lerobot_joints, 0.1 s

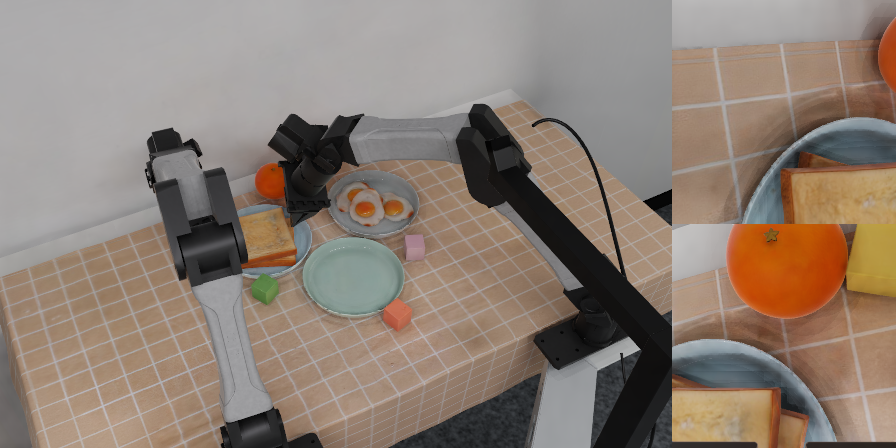R joints 40 137 118 -42 12 50, 426 62 49, 50 16 -85, -15 -95 -26, 0. L joints -6 122 94 -39 21 -6, 445 194 50, 32 -39 -86, -14 -92 36, 0. Camera -491 424 1056, 63 -31 -72, -44 -90 0
{"right_j1.pos": 40.4, "right_j2.pos": 136.6, "right_j3.pos": 117.6, "right_j4.pos": -41.7, "right_j5.pos": 11.7, "right_j6.pos": 50.0, "right_grip.pos": 0, "left_j1.pos": -5.7, "left_j2.pos": 122.4, "left_j3.pos": 93.6, "left_j4.pos": -38.7, "left_j5.pos": 20.8, "left_j6.pos": -5.5, "left_grip.pos": 0}

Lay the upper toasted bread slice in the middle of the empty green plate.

{"right_j1.pos": 40.6, "right_j2.pos": 137.2, "right_j3.pos": 116.4, "right_j4.pos": -40.3, "right_j5.pos": 11.8, "right_j6.pos": 49.1, "right_grip.pos": 0, "left_j1.pos": -5.7, "left_j2.pos": 123.6, "left_j3.pos": 92.9, "left_j4.pos": -37.8, "left_j5.pos": 20.8, "left_j6.pos": -6.1, "left_grip.pos": 0}
